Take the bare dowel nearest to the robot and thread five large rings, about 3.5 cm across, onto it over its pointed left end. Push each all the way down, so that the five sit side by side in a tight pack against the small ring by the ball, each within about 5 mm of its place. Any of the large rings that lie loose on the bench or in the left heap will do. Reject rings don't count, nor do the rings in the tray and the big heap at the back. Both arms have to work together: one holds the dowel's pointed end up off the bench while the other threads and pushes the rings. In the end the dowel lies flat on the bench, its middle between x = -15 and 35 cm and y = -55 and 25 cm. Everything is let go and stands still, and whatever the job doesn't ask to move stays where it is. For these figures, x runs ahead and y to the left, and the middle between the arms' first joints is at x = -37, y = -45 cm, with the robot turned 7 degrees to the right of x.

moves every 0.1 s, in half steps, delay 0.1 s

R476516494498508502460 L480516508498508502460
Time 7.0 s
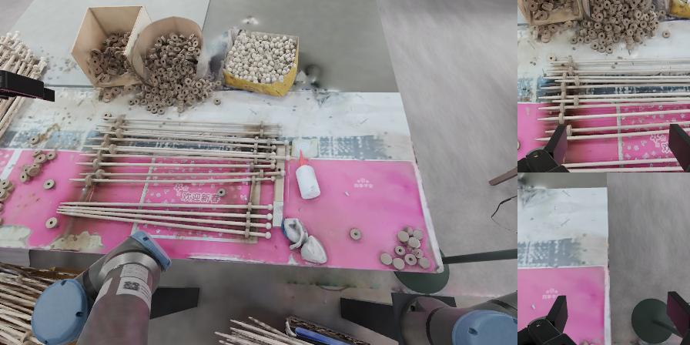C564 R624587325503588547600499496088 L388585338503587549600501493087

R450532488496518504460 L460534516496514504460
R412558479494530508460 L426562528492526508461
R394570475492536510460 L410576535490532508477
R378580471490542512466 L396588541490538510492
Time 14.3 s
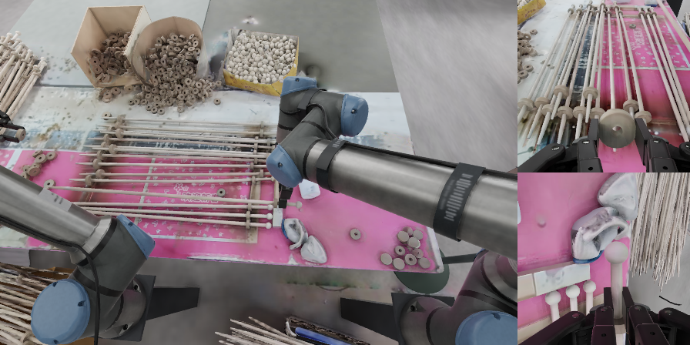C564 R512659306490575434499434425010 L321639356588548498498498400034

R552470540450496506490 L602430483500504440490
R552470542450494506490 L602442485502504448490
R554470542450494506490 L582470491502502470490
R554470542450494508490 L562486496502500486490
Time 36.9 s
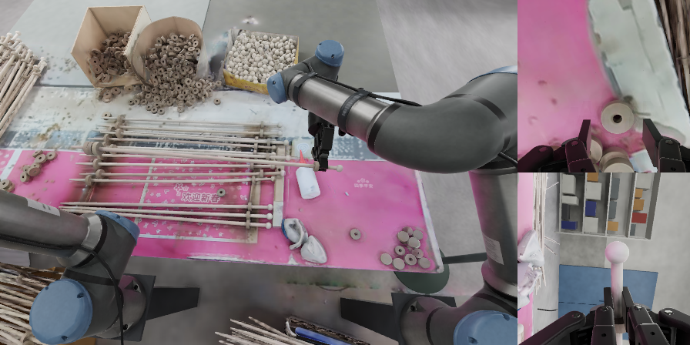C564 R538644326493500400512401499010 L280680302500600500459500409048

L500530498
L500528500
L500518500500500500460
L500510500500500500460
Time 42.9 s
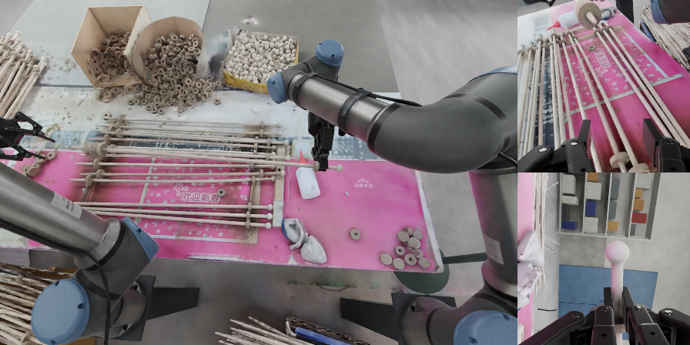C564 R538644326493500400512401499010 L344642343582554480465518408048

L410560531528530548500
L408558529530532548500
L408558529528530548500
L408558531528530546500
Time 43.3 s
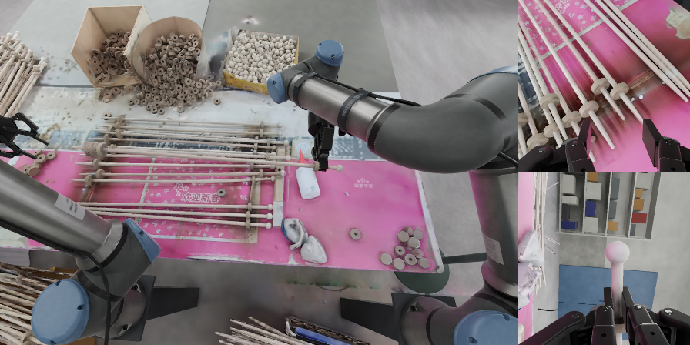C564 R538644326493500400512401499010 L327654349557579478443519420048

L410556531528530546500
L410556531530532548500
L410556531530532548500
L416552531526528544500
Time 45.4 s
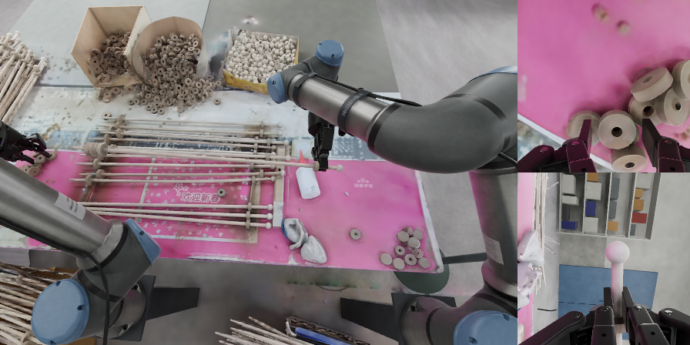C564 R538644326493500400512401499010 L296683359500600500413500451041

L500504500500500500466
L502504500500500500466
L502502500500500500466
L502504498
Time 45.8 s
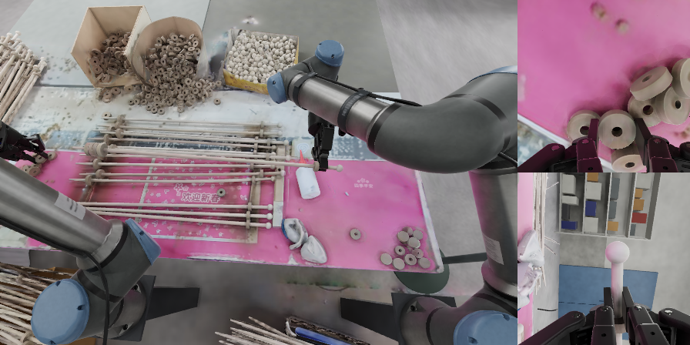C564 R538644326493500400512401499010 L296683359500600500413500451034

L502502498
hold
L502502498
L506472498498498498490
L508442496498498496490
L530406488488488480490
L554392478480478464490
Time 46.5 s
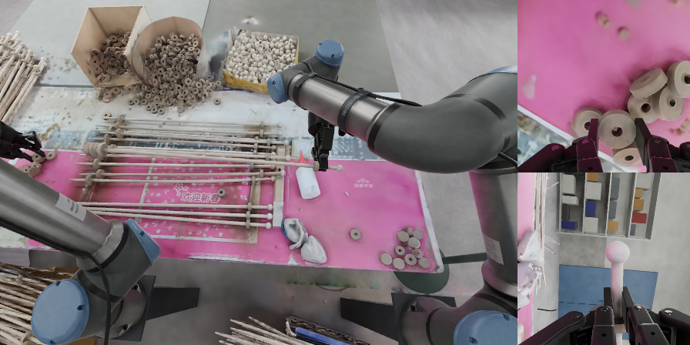C564 R538644326493500400512401499010 L297677358503600498413501450034

L572402472470468452490
L578422470470468450490
L578438470468468448490
L580440468470466448490
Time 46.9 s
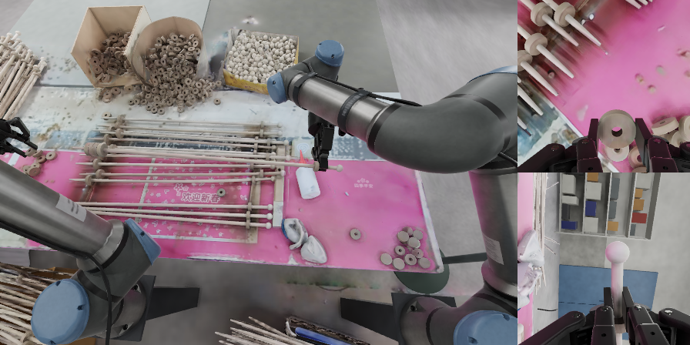C564 R538644326493500400512401499010 L310661353533593484426514434034

L580438470468466448490
L580438468468466448490
L578438470468468448490
L578438470468466448490
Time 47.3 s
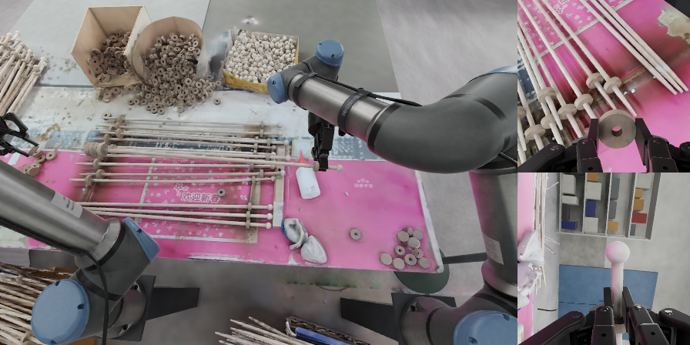C564 R538644326493500400512401499010 L325649347565572477449520417034

L578438472468466448490
L578438472468466448490
L576438472470468448490
L578438472470468448490
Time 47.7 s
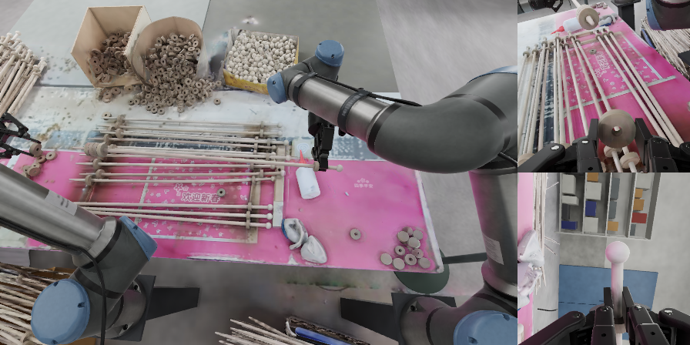C564 R538644326493500400512401499010 L339637342589542482474514405034

L582444473472470454490
L588450475474474460490
L574470484484484476490
L556488492492492488490
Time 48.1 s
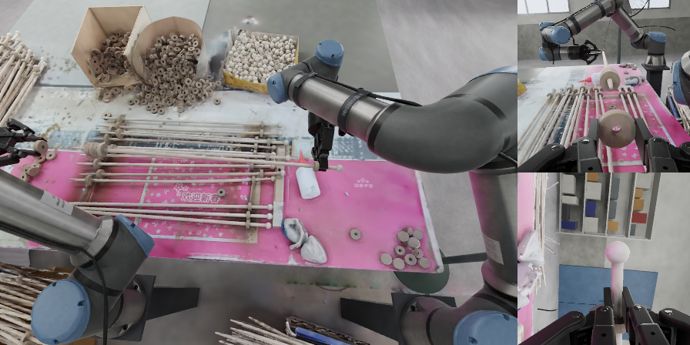C564 R538644326493500400512401499010 L354628337599513494494502400034

L528500498
L512500500
hold
hold
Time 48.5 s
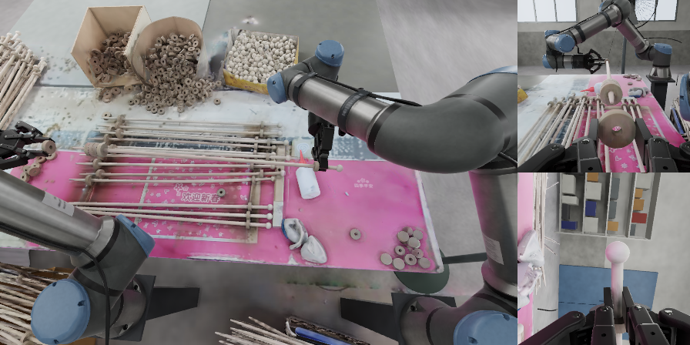C564 R538644326493500400512401499010 L359627336599509496496499400034

L528500500
L556502500
L574502500
L568504500
L562504498
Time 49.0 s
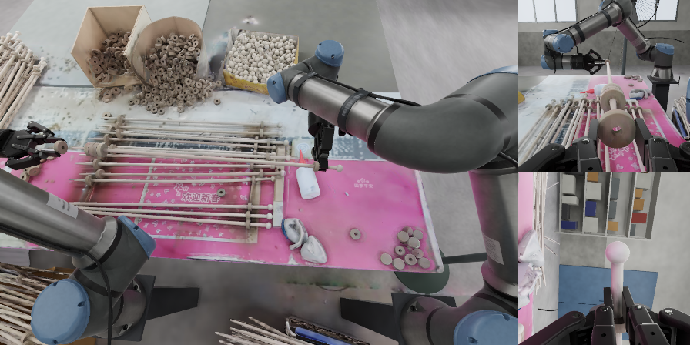C564 R538644326493500400512401499010 L369628336599509496496499400034

L558504498
L558504498
L558504498
L552504498
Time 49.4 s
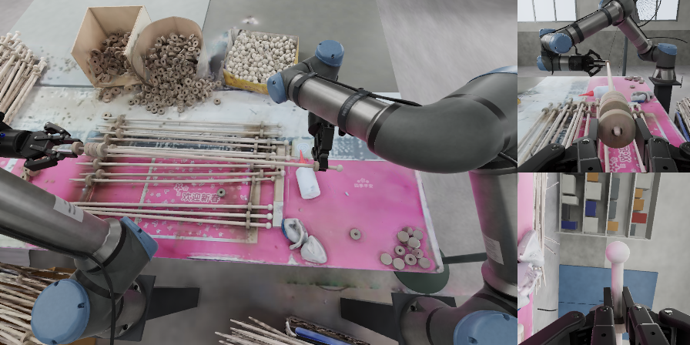C564 R538644326493500400512401499010 L379628336599509496496499400034

L544504498
L524502500
L510500500
hold
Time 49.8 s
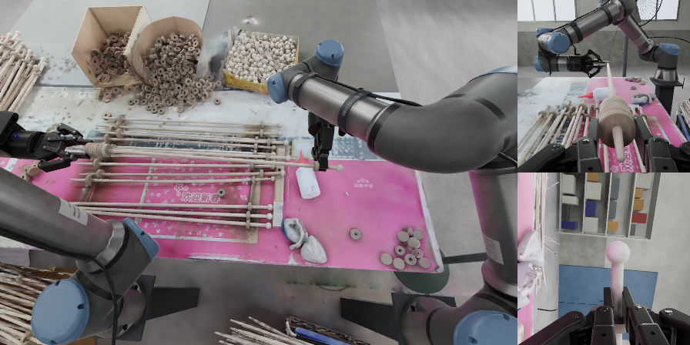C564 R538644326493500400512401499010 L386629335599509496496499400034

hold
L502500500502500500514
L504500500502500500506
L486498500502500500506
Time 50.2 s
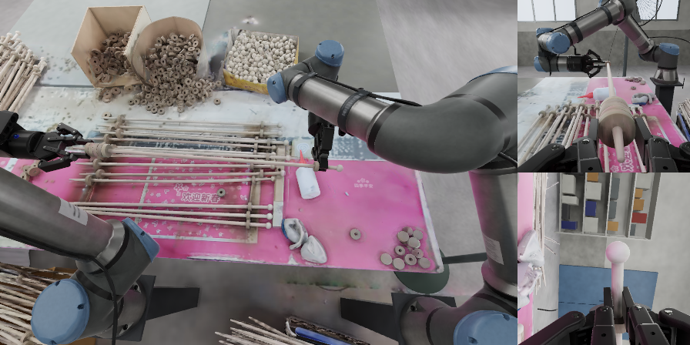C564 R538644326493500400512401499010 L386629335599510496496500400036

L468498502
L462498502
L470498502
L486500500500500510479
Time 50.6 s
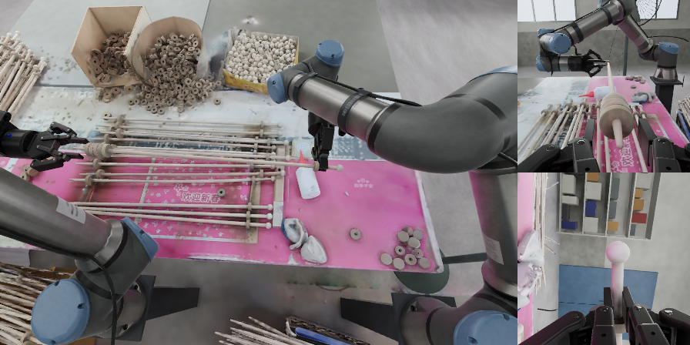C564 R538644326493500400512401499010 L382629336599510496496501400040

L496504500500500522479
L506508498500500540481
L508510498502500548500
L510508498502500550500
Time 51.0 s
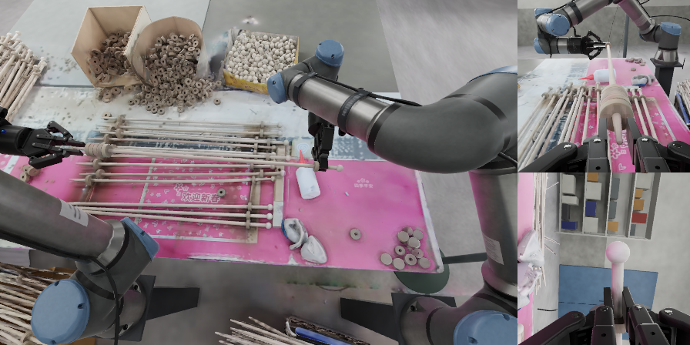C564 R538644326493500400512401499010 L381629336596526496496500400019

L510508500502500546500
L514506500500500540500
L516506500500500536500
L526504498500500532500
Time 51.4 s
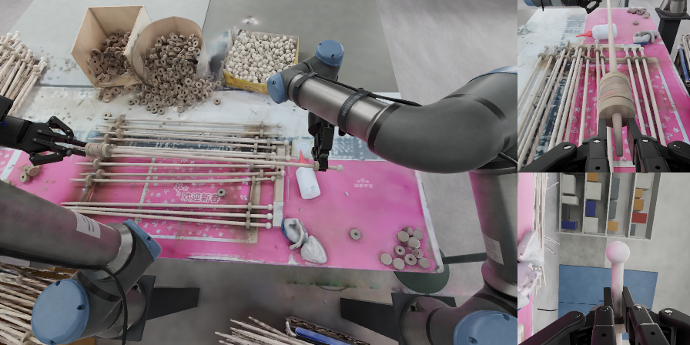C564 R538644326493500400512401499010 L383631336585552497496500400020

L532502498502500532500
L540502496502502532500
L542502498502502534500
L562506496500500532500
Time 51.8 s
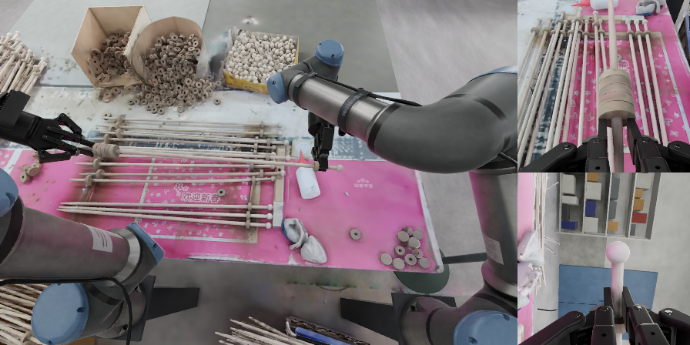C564 R538644326493500400512401499010 L389631336572569497496501400020

L578506496500500528500
L606510493500500516500
L622512493500500508500
L638514493
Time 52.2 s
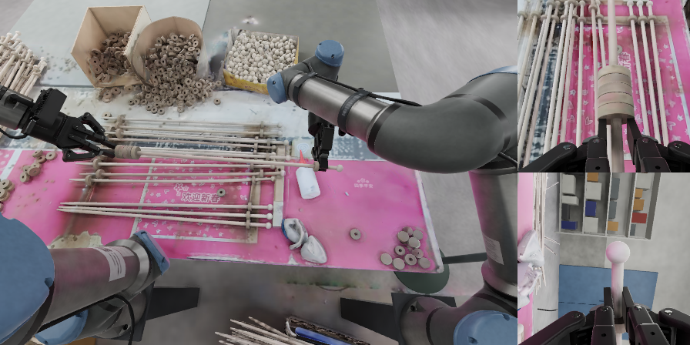C564 R538644326493500400512401499010 L404632335561579497495500400020

L638514493
L638514493
L638514493
L640514493
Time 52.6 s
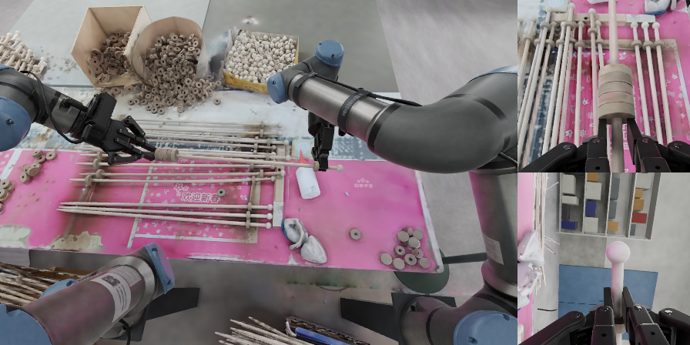C564 R538644326493500400512401499010 L430635334560580498496500400020

L640514493
L638514493
L638516493
L638516493
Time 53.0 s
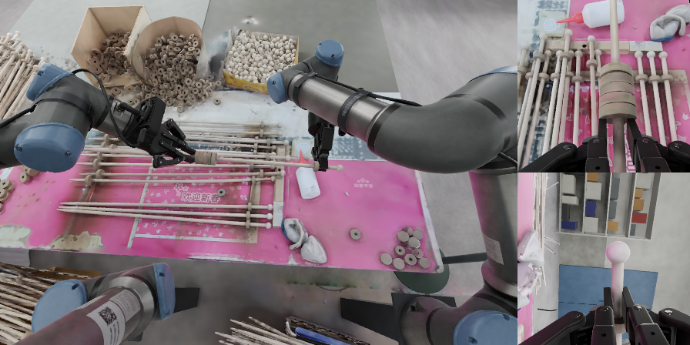C564 R538644326493500400512401499010 L455637333560580498496500400020

L640516491
L638516491
L638516491
L638516493
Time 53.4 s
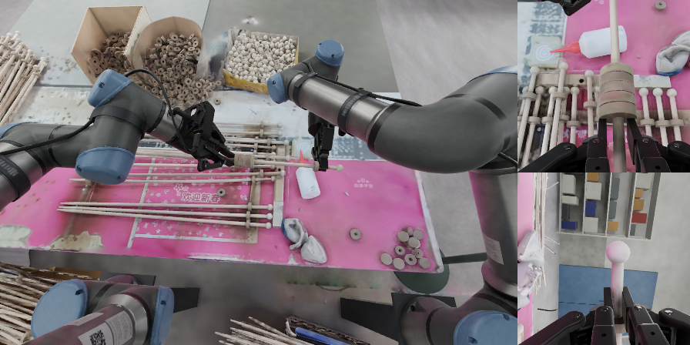C564 R538644326493500400512401499010 L481640331560580498496500400020

L638516493
L630516495
L620514495
L594510497
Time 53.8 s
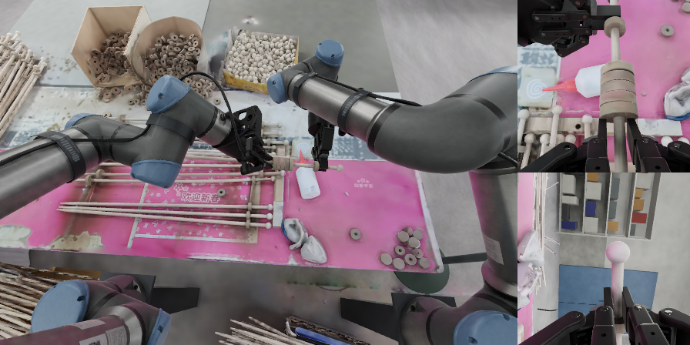C564 R538644326493500400512401499010 L505642330560580498496500400020

L572508496
L544506498
L532506498
L514504502
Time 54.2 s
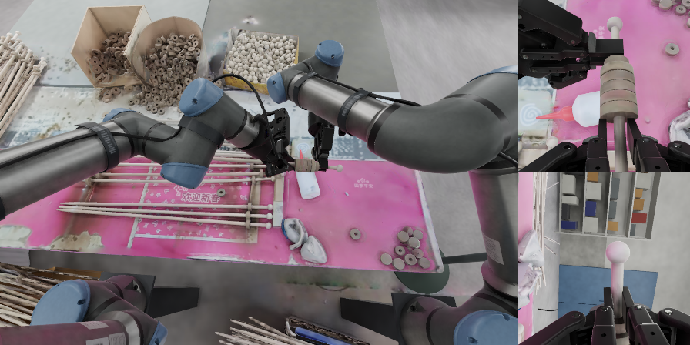C564 R538644326494500400512401499010 L518644330560580497496500400020

L508502500
R494500498
R494500498
R494500498
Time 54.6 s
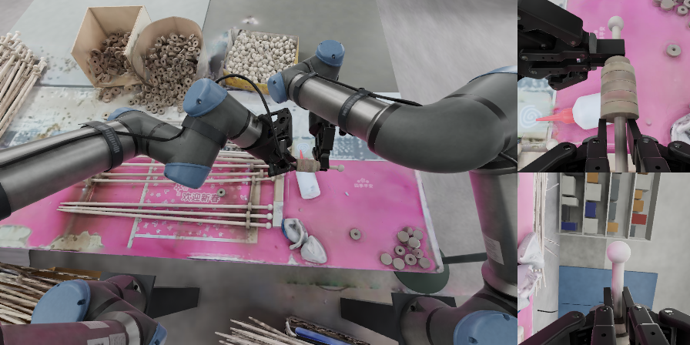C564 R539644326494500400512401500011 L519644330560580498496500400020

R494500500
R494500500
R494500500
R494500500 L484474500
R494500500 L464450502
L420424504500500498530
L390420507500500498530
R488504490512502500490 L362424507502500500529
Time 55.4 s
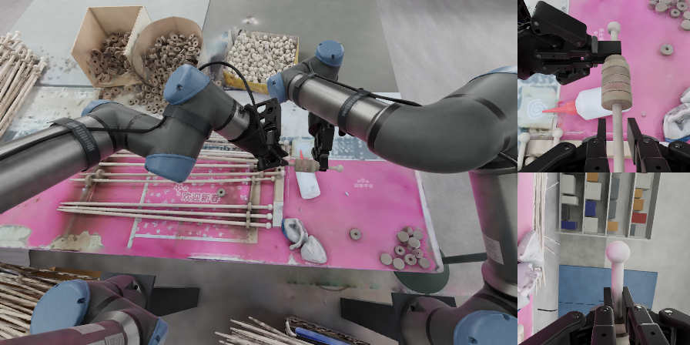C564 R538644326493500400512401500010 L510635330561580497496500400027

R478510482522502498490 L358434507502500500517
R464514468534504496490 L354440505500500500505
R458518464538504496490 L354440507
R452518460544504496490 L354438507
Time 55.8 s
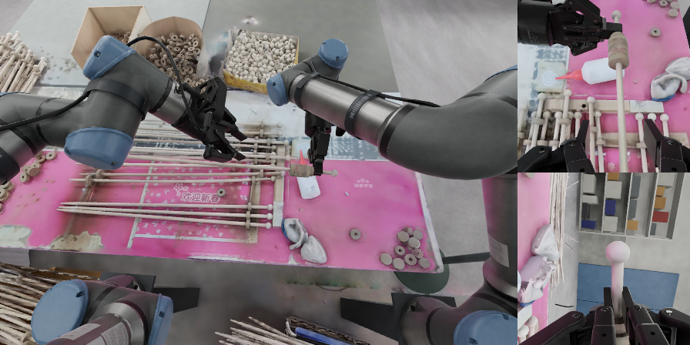C564 R533647322492515401510402484010 L483622331561579497496500400050

R452518460544504494490 L354438509
R452518460544504494490 L366442507
R454520460544504494490 L376446507
R452520460544504496490 L410462505
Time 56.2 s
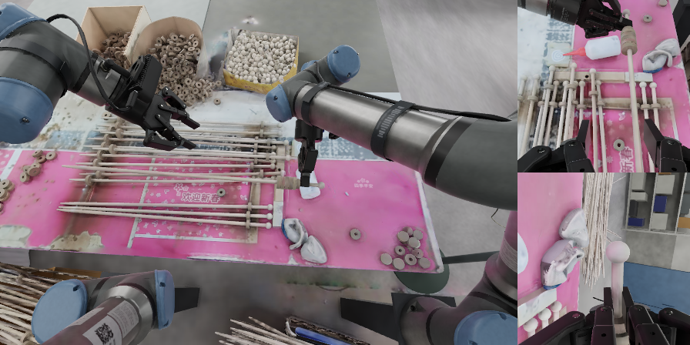C564 R524650315490542410506410457010 L458611332561579497496500400050

R454520460544504494490 L436474504
R454518462544504494490 L472490502
R454518462546504494490 L488494502
R454518462546504496490
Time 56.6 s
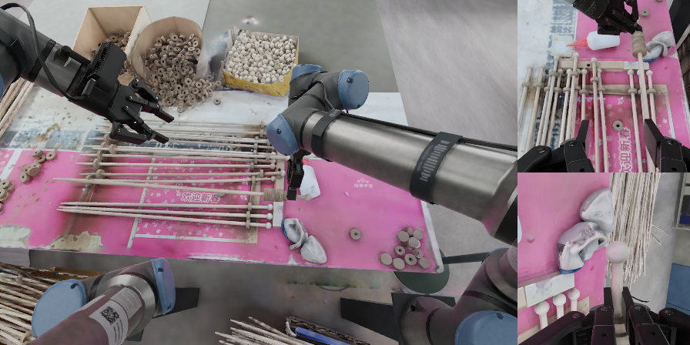C564 R515654308490566426502425434010 L447607333561579497496500400050

R454520462544504496490
R454520462544504494490
R452520462544504494490
R452518462544504494490
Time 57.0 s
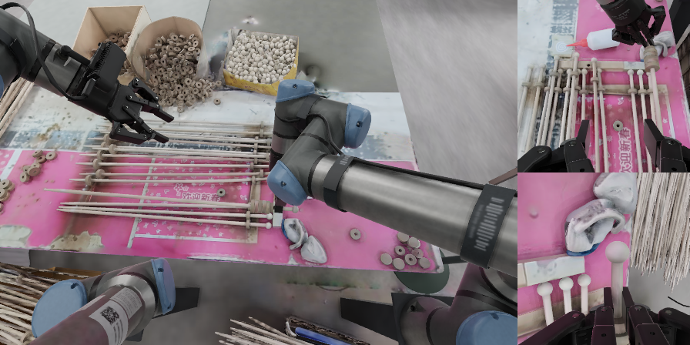C564 R507658301491585448498447415010 L447607333561579497496500400050

R454520462544504496490
R454520462544504494490
R454522464546504494490
R458530468542504494490
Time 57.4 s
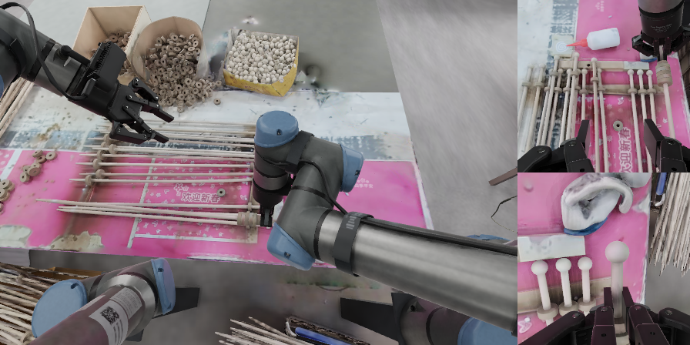C564 R498662294494596474494473404010 L447607333561579497496500400050

R462538470538504496490
R470548476528504496490
R478554480522502494490
R490562490512502494490
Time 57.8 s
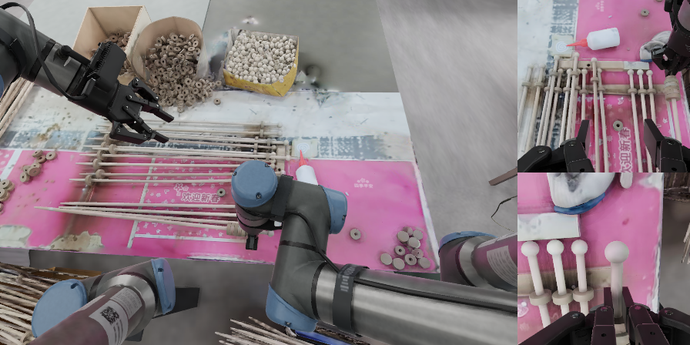C564 R491669289496600496491496400010 L447607333561579497496500400050

R496564494506500494490
R500558500
R500548500
R502534500
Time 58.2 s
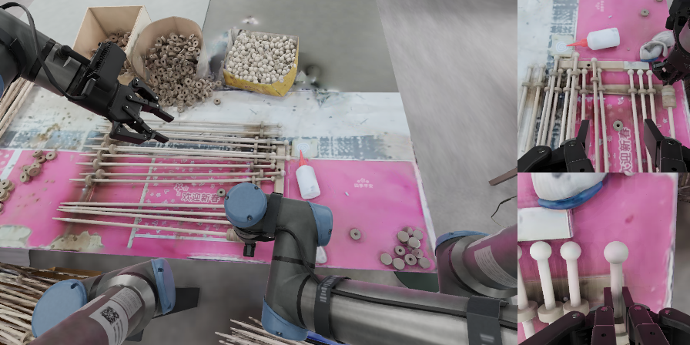C564 R490680288499600500491500400010 L447607333561579497496500400050

R502526500
R502514500
R502506500
hold
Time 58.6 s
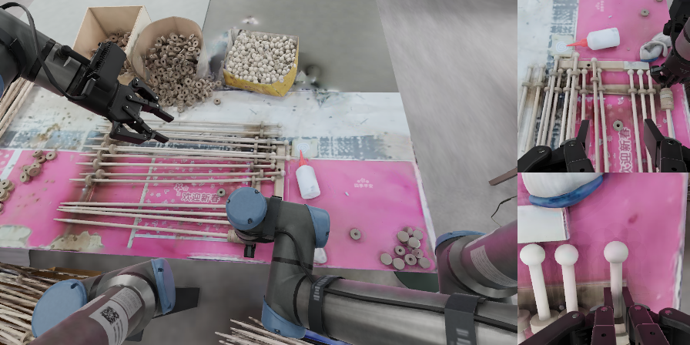C564 R489683288499600500491500400010 L447607333561579497496500400050

hold
R502502502500500498518
R502504502500500498518
R500470500500500500518
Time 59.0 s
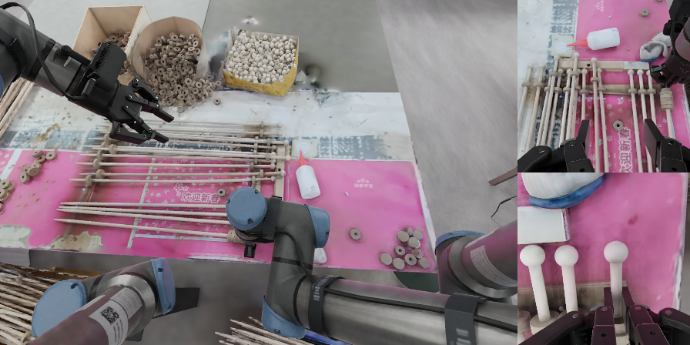C564 R490684288500600500491500400014 L447607333561579497496500400050

R500434500500500500509
R500390500500500500522
R500374500500500500522
R500396500500500502522
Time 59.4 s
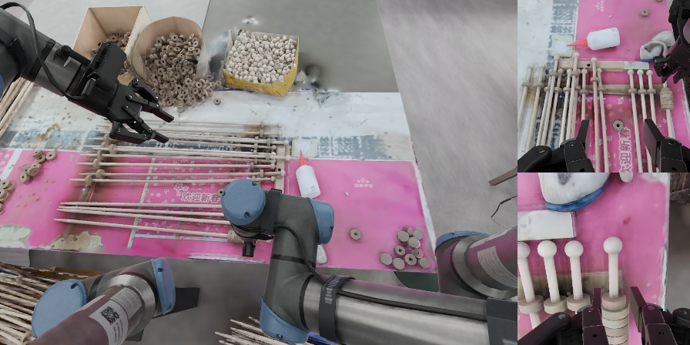C564 R490671288501600500491500400035 L447607333561579497496500400050

R498428500500500502509
R498470500
R498484500
hold
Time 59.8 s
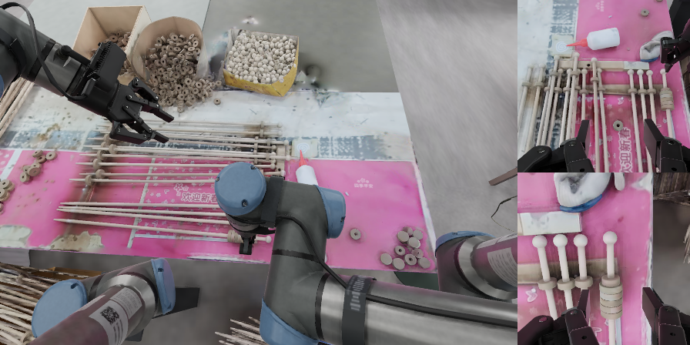C564 R490659288500600500491500400050 L447607333561579497496500400050

hold
hold
hold
hold
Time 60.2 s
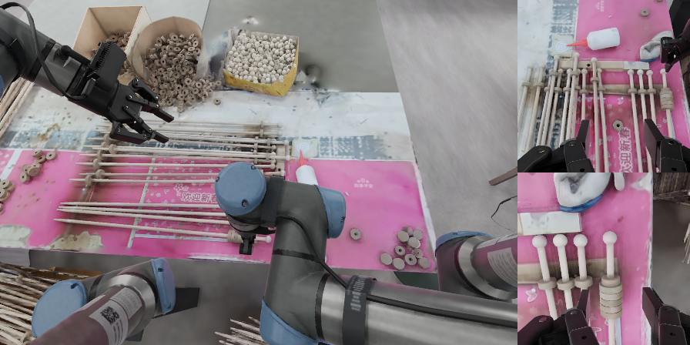C564 R490659288500600500491500400050 L447607333561579497496500400050

hold
hold
hold
hold
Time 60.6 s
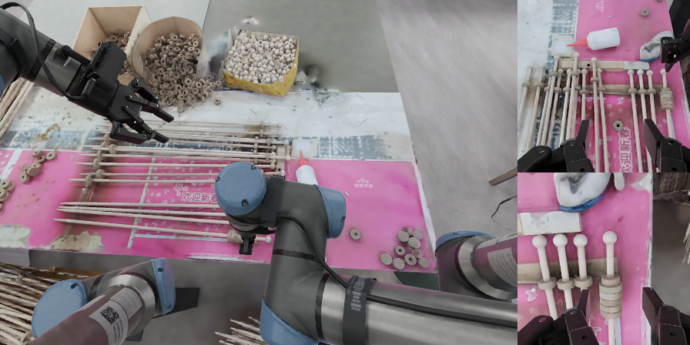C564 R490659288500600500491500400050 L447607333561579497496500400050

hold
hold
hold
hold
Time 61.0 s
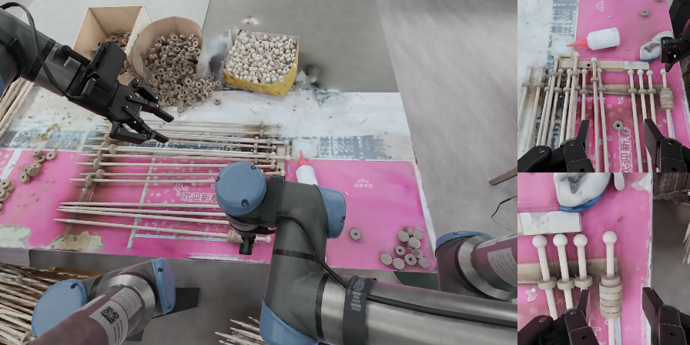C564 R490659288500600500491500400050 L447607333561579497496500400050

done
